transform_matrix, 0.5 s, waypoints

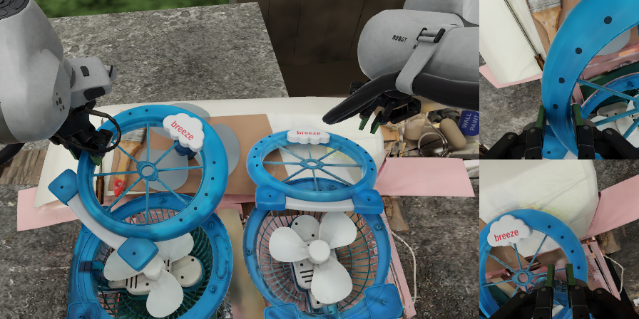R 583 -270 216, -3 12 -99, -40 -91 -9, 13. L 561 276 227, 2 1 -100, -39 -92 -2, 31. Camera 126 37 892, 51 -5 -86, -10 -99 0
right matrix: 0.915 -0.402 -0.034 0.583 -0.396 -0.911 0.116 -0.270 -0.078 -0.093 -0.993 0.216; gripper: 0.013
left matrix: 0.921 -0.389 0.015 0.561 -0.389 -0.921 0.010 0.276 0.010 -0.015 -1.000 0.227; gripper: 0.031

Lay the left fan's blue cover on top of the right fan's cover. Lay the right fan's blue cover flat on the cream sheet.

right matrix: 0.851 -0.459 -0.255 0.521 -0.469 -0.883 0.024 -0.265 -0.236 0.099 -0.967 0.210; gripper: 0.061
left matrix: 0.997 0.078 0.022 0.586 0.077 -0.997 0.026 0.279 0.024 -0.025 -0.999 0.227; gripper: 0.000
